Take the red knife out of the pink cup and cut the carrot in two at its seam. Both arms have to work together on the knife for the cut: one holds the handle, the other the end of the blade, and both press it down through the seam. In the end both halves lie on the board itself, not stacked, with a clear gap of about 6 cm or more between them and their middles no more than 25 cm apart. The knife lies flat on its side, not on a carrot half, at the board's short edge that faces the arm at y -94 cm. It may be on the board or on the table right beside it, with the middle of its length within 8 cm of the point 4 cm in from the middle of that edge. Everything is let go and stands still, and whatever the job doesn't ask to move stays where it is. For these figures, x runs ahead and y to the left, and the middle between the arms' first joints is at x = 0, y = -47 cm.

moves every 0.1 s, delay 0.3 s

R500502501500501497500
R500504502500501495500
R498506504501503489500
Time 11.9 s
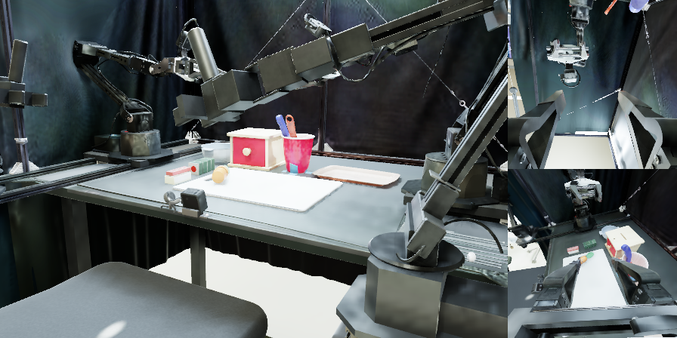C513 R518506518428539557565511575063 L476498555591499458541515590064

R495506506501504484500
R495508506500505478500
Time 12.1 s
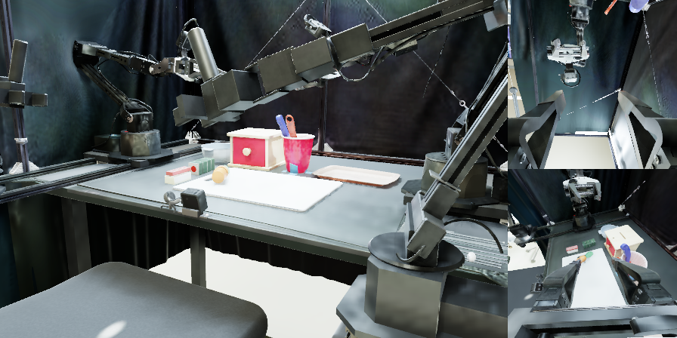C513 R519508519429541558566509574063 L476498555591499458541515590064

R495510506498505474500
R496509507496504473500
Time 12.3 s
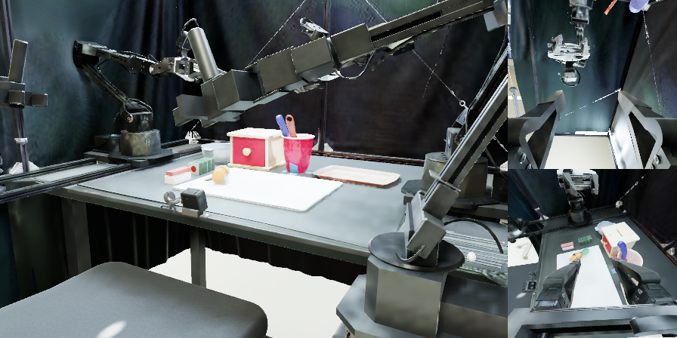C513 R519510520434546560568502573063 L476498555591499458541515590064

R496507508494503472500
R497506508492502472500
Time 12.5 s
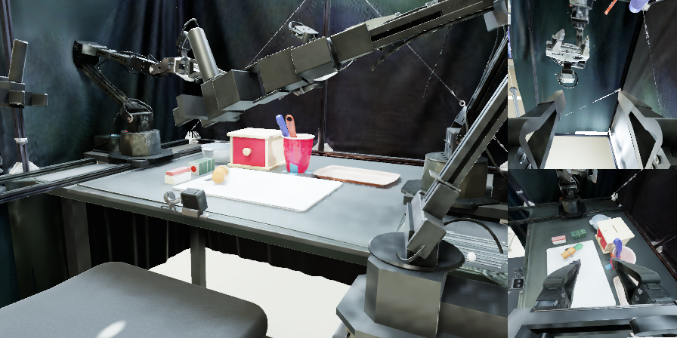C513 R520513522445555562570491571063 L476498555591499458541515590064

R498504510492502472500
R499503512491501473500
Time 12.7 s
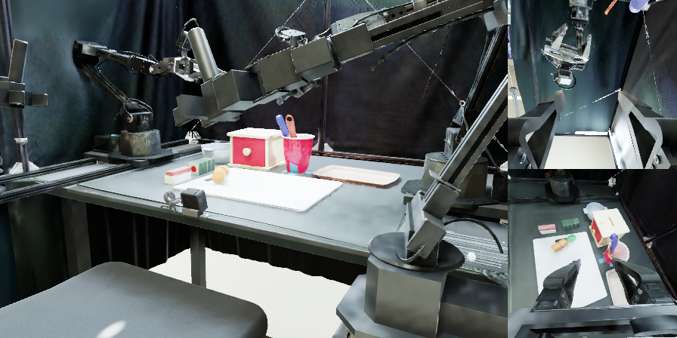C513 R520516524458566562569479569063 L476498555591499458541515590064

R500502513491501473500
R501501513491501473500
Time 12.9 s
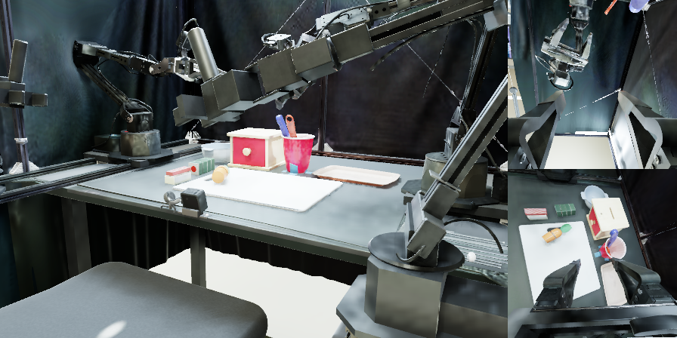C513 R520518525472576559564469571063 L476498555591499458541515590064

R501500513491501473500
R502500513490501474500
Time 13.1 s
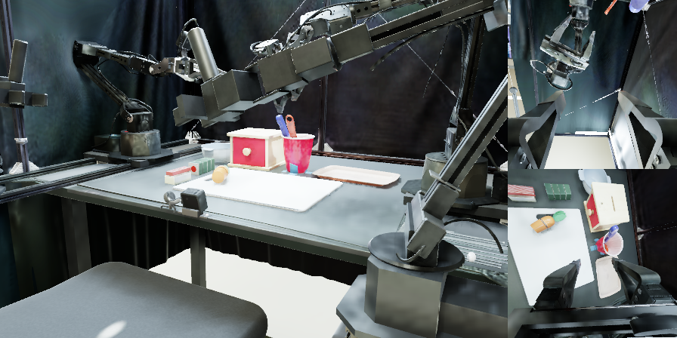C513 R520520527487583554557462572063 L476498555591499458541515590064

R502498513490500474500
R502498513490500476494
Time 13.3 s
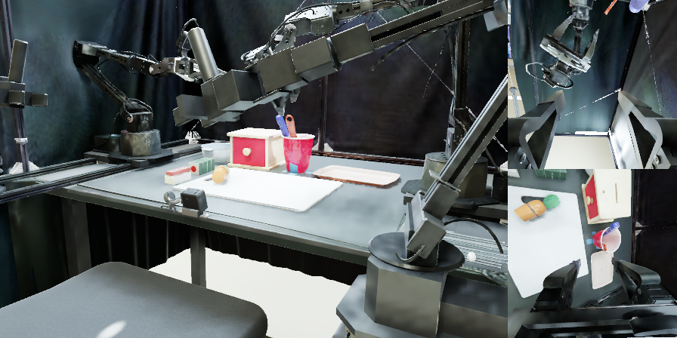C513 R521522529503587549550456575063 L476498555591499458541515590064

R503497512491500477494
R502496510493500482481
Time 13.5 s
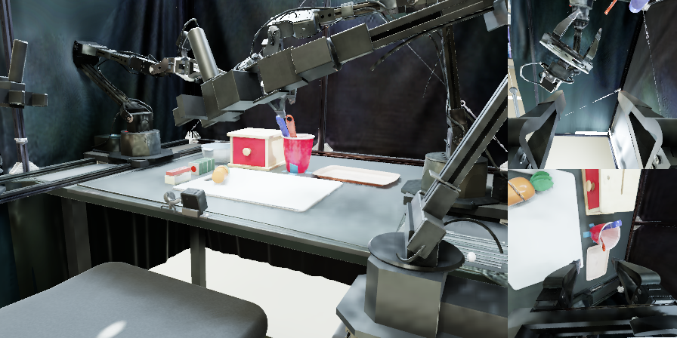C513 R522524531519588544541453578063 L476498555591499458541515590064

R502494508494500485484
R500492507497500491486
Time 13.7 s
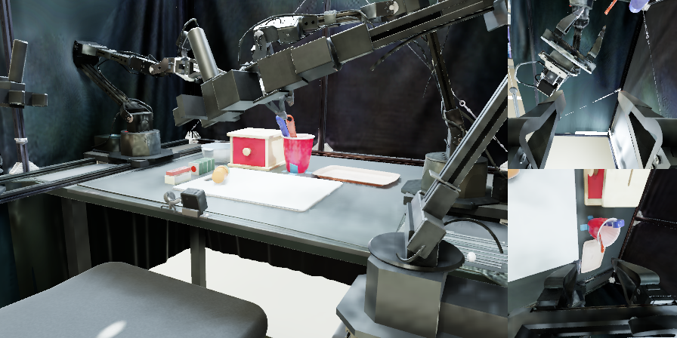C513 R522525533533586538532452581060 L476498555591499458541515590064

R500491505499501495494
R500490504
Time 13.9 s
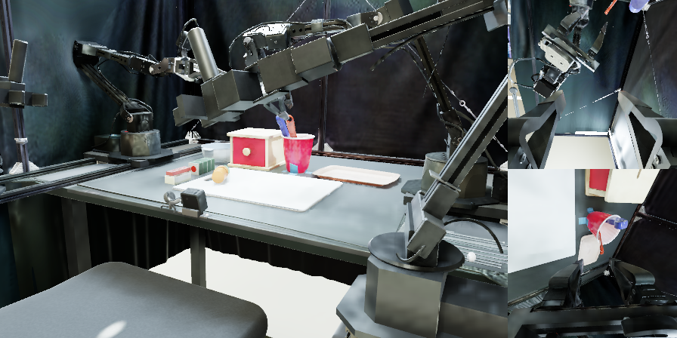C513 R523526534544583533526453584048 L476498555591499458541515590064

R500489503
R500490503
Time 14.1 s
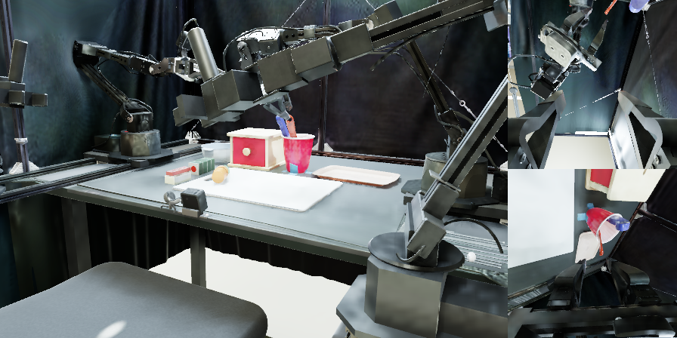C513 R523526535550581531523453585040 L476498555591499458541515590064

R499490502501500503500
R499490502501500503500
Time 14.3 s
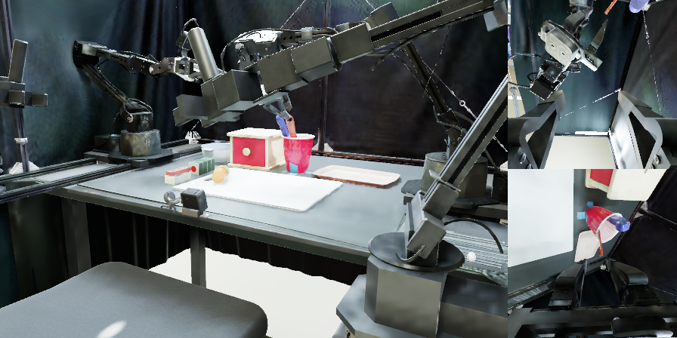C513 R523526535552580530522453585038 L476498555591499458541515590064

R499491502
R500492501
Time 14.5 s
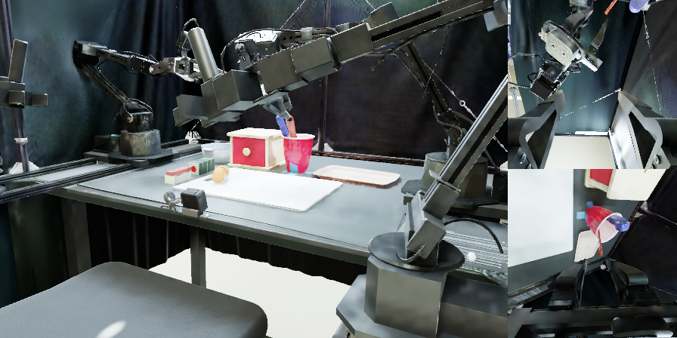C513 R523526535552580530523453585038 L476498555591499458541515590064

R500493500
R500494500
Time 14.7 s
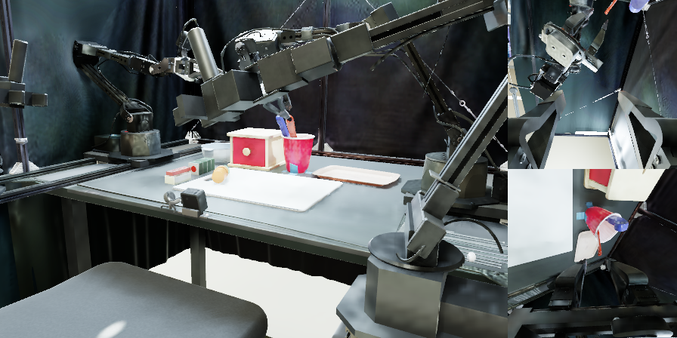C513 R523526535551580530523453585038 L476498555591499458541515590064

R500497500
hold
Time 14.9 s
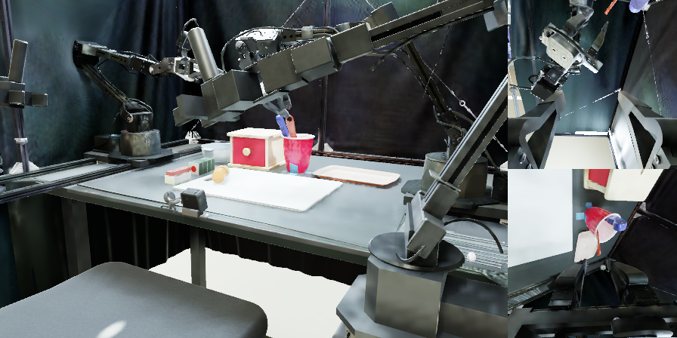C513 R523525536550581531523453585038 L476498555591499458541515590064

hold
hold
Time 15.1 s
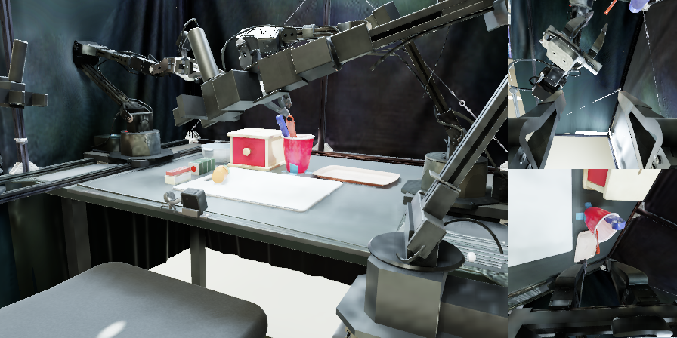C513 R523524536550581531524453585038 L476498555591499458541515590064

hold
hold
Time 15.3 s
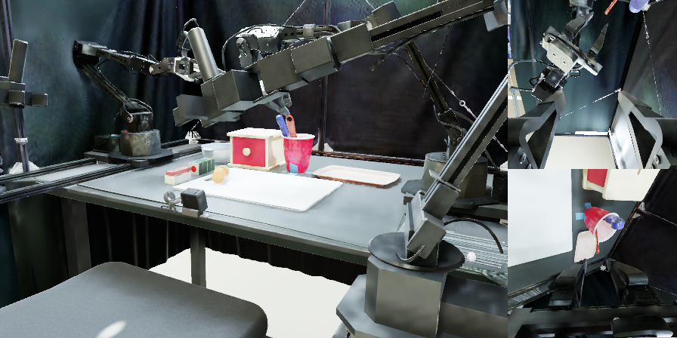C513 R523524536550581531524453585038 L476498555591499458541515590064

R502502502501498499500
R504503505501497499500
R507510509501496498500
R510518511501495497500
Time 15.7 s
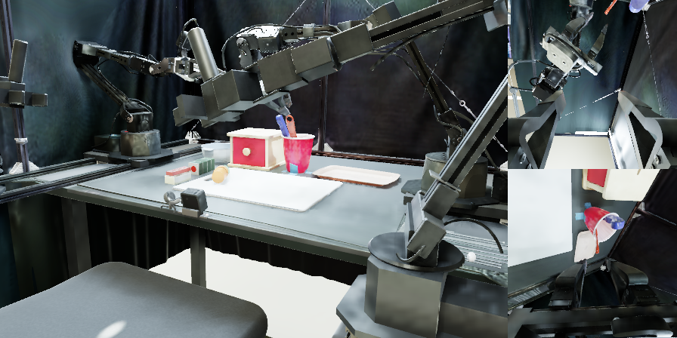C513 R523524536549581531523453585038 L476498555591499458541515590064

R511525514501496498500
R510530515
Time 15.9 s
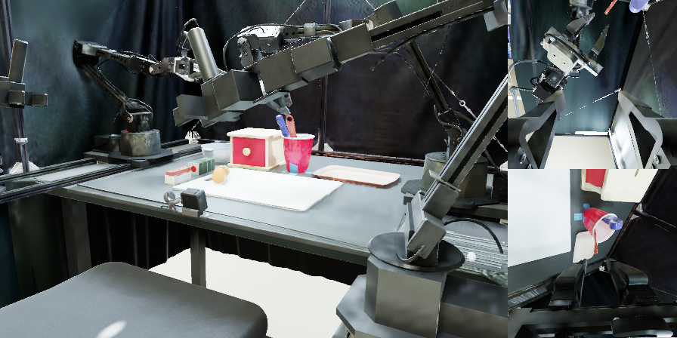C513 R523524537549581533522452585038 L476498555591499458541515590064

R509529515500500499491
R508528512500500499491
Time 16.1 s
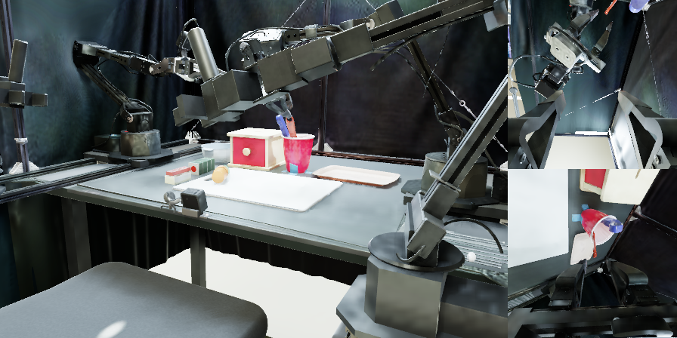C513 R525527539549580535519451585038 L476498555591499458541515590064

R506523508500501498493
R504520504
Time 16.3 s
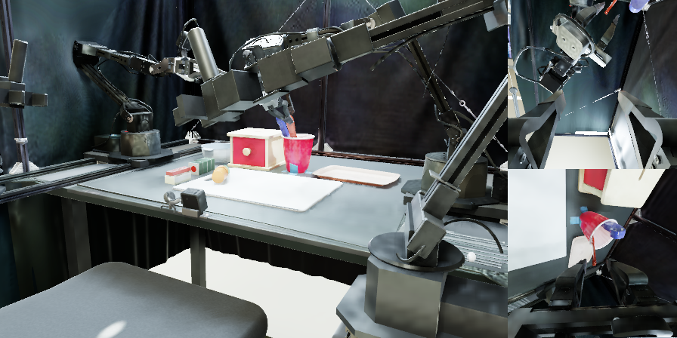C513 R526531542548580536518451585037 L476498555591499458541515590064

R504516501499501497500
R503514499499500497500
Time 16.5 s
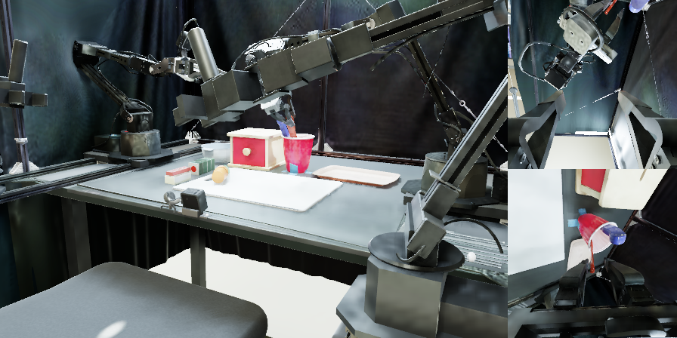C513 R527533544547580537518451585030 L476498555591499458541515590064

R503512499499500497500
R503511499499501497500
